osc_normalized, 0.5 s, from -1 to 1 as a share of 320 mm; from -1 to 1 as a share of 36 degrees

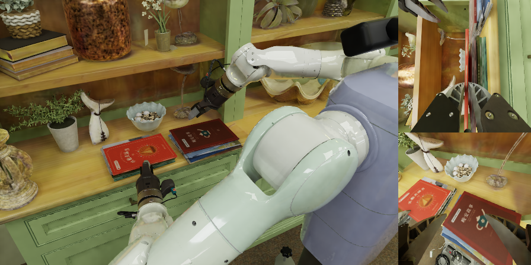R 596 30 136, 52 36 -78, 41 -90 -15, 78. L 524 267 48, 96 -29 0, 0 0 -100, 4. Camera -216 481 677, 72 -41 -56, -49 -87 0

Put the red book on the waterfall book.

[0.000, 0.000, 0.000, 0.000, 0.000, 0.000, -1.00, -0.006, -0.006, -0.036, -0.005, 0.000, -0.001, 1.00]
